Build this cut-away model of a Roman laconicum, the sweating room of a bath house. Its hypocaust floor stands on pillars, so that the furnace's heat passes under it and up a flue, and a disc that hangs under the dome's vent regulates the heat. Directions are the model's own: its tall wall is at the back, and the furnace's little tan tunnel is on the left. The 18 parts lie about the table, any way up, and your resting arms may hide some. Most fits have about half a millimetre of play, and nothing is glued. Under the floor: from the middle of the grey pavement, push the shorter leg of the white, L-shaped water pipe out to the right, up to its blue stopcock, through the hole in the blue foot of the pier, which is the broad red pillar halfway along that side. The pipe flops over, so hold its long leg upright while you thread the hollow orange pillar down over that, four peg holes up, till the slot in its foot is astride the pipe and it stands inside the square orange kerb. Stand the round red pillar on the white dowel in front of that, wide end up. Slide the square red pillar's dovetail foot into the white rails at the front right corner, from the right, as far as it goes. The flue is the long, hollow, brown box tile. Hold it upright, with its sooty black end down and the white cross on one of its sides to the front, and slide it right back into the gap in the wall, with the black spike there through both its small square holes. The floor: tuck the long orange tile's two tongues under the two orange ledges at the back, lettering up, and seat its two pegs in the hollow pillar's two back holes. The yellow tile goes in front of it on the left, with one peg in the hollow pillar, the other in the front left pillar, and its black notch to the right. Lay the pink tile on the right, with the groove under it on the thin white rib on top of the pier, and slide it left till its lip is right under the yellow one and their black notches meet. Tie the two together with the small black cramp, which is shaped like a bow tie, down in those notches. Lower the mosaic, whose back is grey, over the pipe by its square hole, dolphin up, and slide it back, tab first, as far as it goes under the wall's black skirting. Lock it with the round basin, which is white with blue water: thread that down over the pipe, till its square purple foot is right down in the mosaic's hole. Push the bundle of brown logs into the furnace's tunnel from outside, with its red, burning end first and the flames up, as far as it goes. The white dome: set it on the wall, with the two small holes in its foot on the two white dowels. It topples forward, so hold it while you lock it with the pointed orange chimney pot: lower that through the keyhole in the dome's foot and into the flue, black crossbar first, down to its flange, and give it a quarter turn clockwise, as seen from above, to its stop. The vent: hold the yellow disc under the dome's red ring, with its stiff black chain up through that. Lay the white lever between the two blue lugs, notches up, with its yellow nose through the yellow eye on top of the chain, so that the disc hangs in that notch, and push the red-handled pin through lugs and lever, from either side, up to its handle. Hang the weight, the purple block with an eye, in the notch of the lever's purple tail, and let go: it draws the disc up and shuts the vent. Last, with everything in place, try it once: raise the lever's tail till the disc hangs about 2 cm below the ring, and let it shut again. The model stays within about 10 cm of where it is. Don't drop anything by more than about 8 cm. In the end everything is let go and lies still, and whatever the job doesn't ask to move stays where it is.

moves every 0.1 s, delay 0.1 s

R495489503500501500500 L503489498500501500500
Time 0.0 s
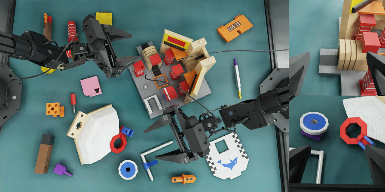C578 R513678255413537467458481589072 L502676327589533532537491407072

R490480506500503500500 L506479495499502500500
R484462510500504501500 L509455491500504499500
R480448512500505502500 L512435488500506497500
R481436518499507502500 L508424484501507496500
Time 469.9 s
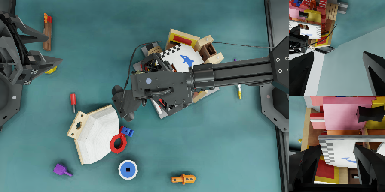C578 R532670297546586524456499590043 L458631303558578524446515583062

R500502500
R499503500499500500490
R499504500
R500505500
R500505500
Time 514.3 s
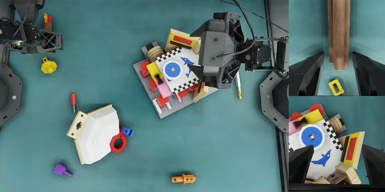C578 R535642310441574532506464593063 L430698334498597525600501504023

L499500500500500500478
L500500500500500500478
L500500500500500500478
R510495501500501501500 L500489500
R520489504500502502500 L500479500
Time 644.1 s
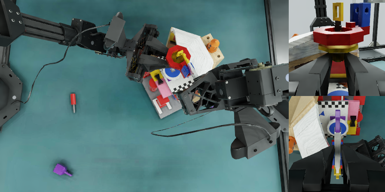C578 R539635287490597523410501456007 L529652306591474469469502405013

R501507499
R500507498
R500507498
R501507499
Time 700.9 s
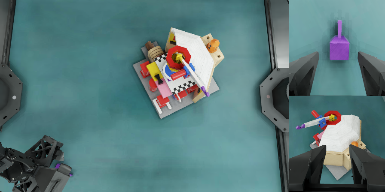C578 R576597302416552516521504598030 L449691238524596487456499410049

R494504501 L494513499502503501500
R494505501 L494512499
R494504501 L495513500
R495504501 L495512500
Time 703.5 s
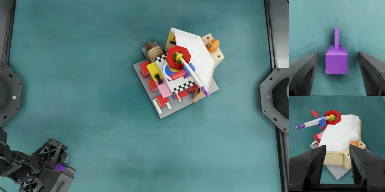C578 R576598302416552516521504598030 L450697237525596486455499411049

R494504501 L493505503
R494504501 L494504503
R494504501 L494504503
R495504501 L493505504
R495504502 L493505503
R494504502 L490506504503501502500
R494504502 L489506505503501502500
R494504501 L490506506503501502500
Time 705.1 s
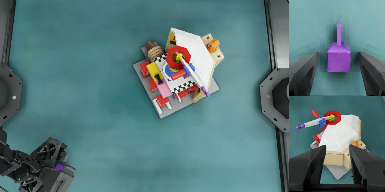C578 R576598302416552516521504598030 L449697238524596488455500411049

R494504501 L491504502
R494504501 L492504502
R494504500 L492504502
R494504501 L492504502
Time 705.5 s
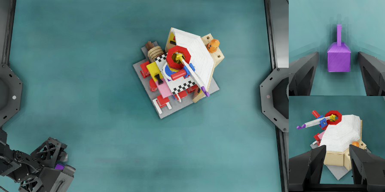C578 R576598302416552516521504598030 L449697238524596488455500411049

R494504501 L492504502
R494504500 L491504502
R494504500 L493503501
R494503500 L494503501
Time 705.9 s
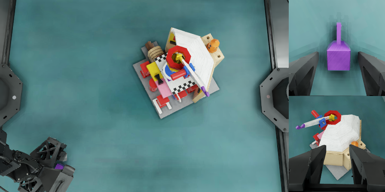C578 R576598302416552516521504598030 L448698238524596488455500411049

R494503501 L494503501
R494503500 L494503502
R494504501 L495502501
R494504501 L495502501
R494504501 L496502500
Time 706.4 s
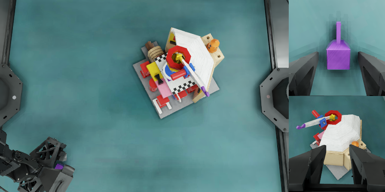C578 R576598302416552516521504598030 L448698238524596488455500411049

R494504501 L495502501
R494504501 L495502501
R494504501 L495502500
R494504500 L495502501
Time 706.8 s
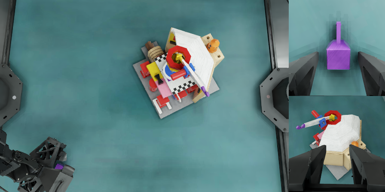C578 R576598302416552516521504598030 L448698238524596488455500411049

R494504501 L495502501
R494503500 L495502501
R494503501 L495502501
R494504501 L495502501501501501460
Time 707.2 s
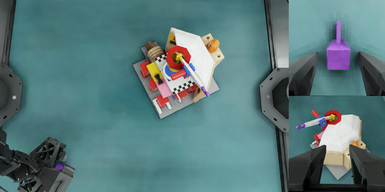C578 R576598302416552516521504598030 L448698238524596488455500411049

R494504501 L495502501501501500460
R494504501 L496502501501501500465
R494505502 L495502501501501501476
R494504501 L495502500501501501476
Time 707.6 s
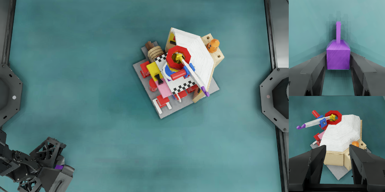C578 R576598302416552516521504598030 L448698238524596488455500411025

R494504501 L495502501501501501476
R494504502 L496492501
R494504502 L496481501
R494504502 L502472495498500499490
R494504501 L509468487494500497490
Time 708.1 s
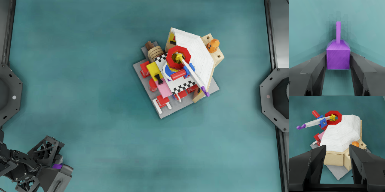C578 R576597302416551516521504598030 L447694239523597489455501411025

R494504501 L523470472488500494490
R494504501 L534474461483500493490
R494504501 L547473454479499489490
R494504501 L554474453478497487490
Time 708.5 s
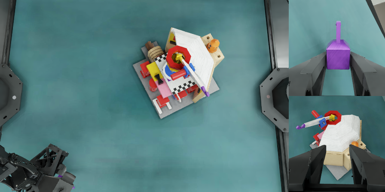C578 R576598302416552516521504598030 L457685227530591472454489412025

R495504501 L560470456478496484490
R494504501 L563467460478495483490
R494504501 L565464469480494481490
R494504501 L568462475481492480490
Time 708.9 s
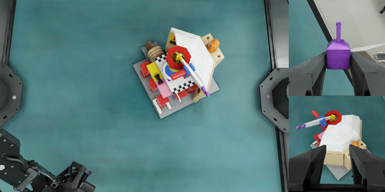C578 R576598302416552516521504598030 L478676213548574453455475414025

R494504501 L569458483483490478490
R494504501 L569457489484489477490
R494504501 L569455499486486476490
R494504501 L569454506486483477490
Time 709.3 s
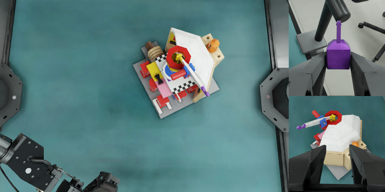C578 R576598302416552516521504598030 L502664209570549449458471414025

R494504501 L567454517488481477490
R494505501 L565455524490481476490
R494504500 L561455533492479476490
R494504501 L558456541493477477490
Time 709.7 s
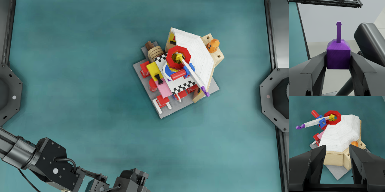C578 R576598302416552516521504598030 L525651216590522464471471409025

R494504500 L552458549495474477490
R494504501 L547460555496472478490
R494504501 L539465561498470480490
R494504501 L534467567499468481490
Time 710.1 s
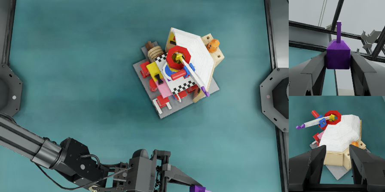C578 R576598302416552516521504598030 L542641234600498495495472404025

R494504500 L524473570500467484490
R494504501 L517477571500466486490
R494504501 L509482564500470489490
R494504501 L503486555501474492490
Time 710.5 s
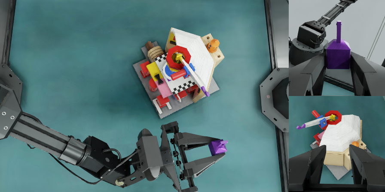C578 R576598302416552516521504598030 L549637259592482534529472408025

R494504501 L497489541501481494490
R494504501 L495492532501487495490
R494504501 L493495523500494497490
R494504501 L492495518501497497490
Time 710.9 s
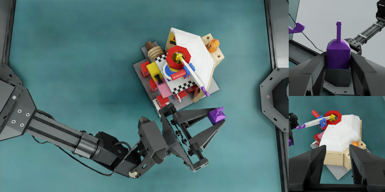C578 R576598302416552516521504598030 L549637272584479550544472415025

R494504501 L493494510
R494504501 L495488505
R494504501 L497486499
R494504500 L497485499
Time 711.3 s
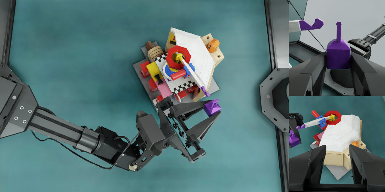C578 R576598302416552516521504598030 L548639275583478552546472415025

R494504500 L498485499
R494504500 L498485499
R494504500 L498485499
R494504500 L497484499
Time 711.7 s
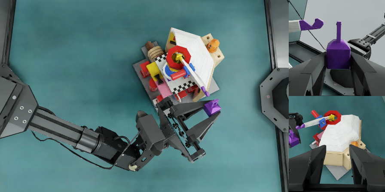C578 R576598302416552516521504598030 L548640275583478552546472415025

R494504500 L497484500
R494504500 L498486499
R494504500 L498487500
R495503500 L498487500
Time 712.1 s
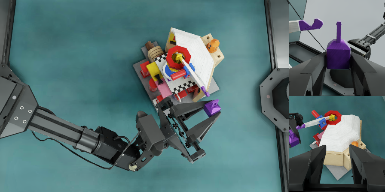C578 R576598302416552516521504598030 L548639275583478551545473415025

R495503501 L497486500
R495503501 L498487500
R495503501 L498486500
R495504502 L497486499
R495504502 L497486499
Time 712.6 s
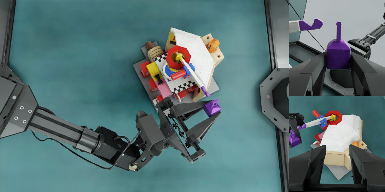C578 R576598301416552516521504598030 L548639275583478551545473415025

R495504502 L498487499
R495504502 L498486499
R495504502 L498487500
R495504502 L497486499
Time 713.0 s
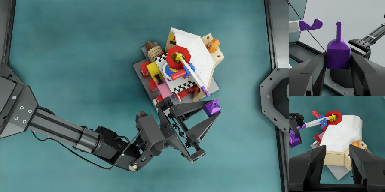C578 R576598302416551516521504598030 L548639275583478551545473415025

R495504502 L498487500
R495504502 L498488500
R495504502 L498489499
R495504502 L498489499
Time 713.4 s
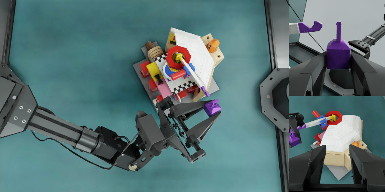C578 R576598302416551516521504598030 L548639275583478551545473415025

R495504501 L496487503499502499490
R495504501 L493485505498503499490
R495503501 L493485506498503500490
R495504501 L493487507498503500490
R495504501 L495489505498503500490
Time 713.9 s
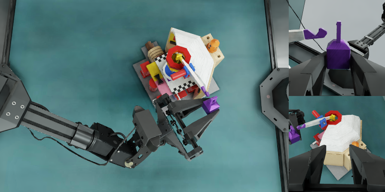C578 R576598302416552516521504598030 L546637276585480549543471414025

R495504502 L497491503
R495503501 L498491501
R495504501 L498492500
R495504502 L498492500
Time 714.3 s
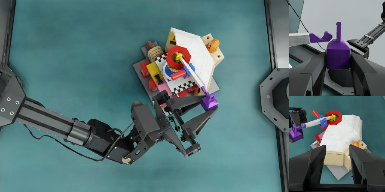C578 R576598302416552516521504598030 L545637277585481548542471414025

R495504502 L498491500
R495503501 L499492500
R495504502 L498492500
R495504502 L499492500
R495504502 L499493500
R495504502 L499492500
R495504502 L498492500
R495504502 L499492500
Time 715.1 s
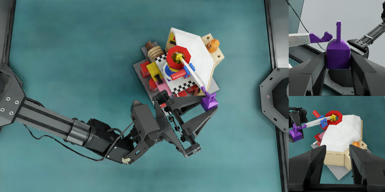C578 R576598302416551516521504598030 L545636277585481548542471414025

R495504502 L499493500
R495504502 L499494500
R495504502 L499494500
R495504502 L499494500
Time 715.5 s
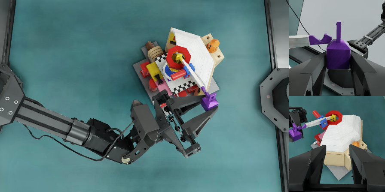C578 R576598302416551516521504598030 L545636277585480548542470414025

R495504501 L499494500
R495503502 L499495500
R495504501 L499496500
R495504501 L499498500
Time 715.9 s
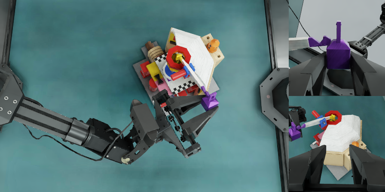C578 R576598302416552516521504598030 L545635277585480548541470414025

R495504501
R495504502
R495503502
R495504501
R495504501
R495504502
R495503502 L501504499500499500490
R495503502 L502507498
R495504502 L503509497500498499490
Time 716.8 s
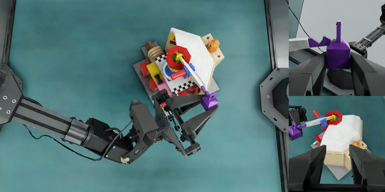C578 R576598302416551516521504598030 L545634277585480548541470414025

R495504501 L504511496
R495504502 L505512497
R495504501 L505513497500498499490
R495503501 L505515497499497499490
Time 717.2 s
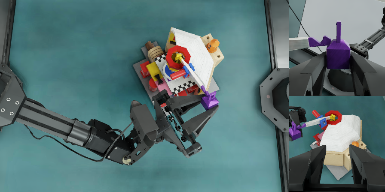C578 R576598302416551516521504598030 L545635278584478550543469415025

R495504501 L504513496
R495503501 L503511495
R495504501 L503510494
R495504501 L503510493
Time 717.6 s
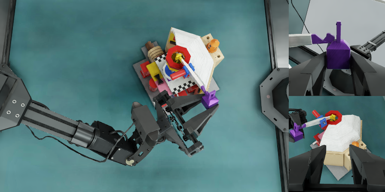C578 R576598302416551516521504598030 L546636278582477552544468416025

R494504501 L503510493
R495503501 L503508493
R495504501 L503509493
R495504501 L502510494
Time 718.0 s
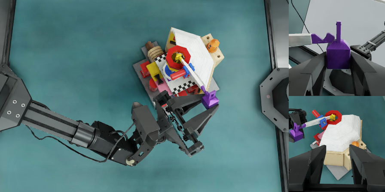C578 R576598302416552516521504598030 L546636278582477552544468416025

R495504501 L503510494
R495504501 L502507494
R495504501 L501506495
R495504501 L501505496
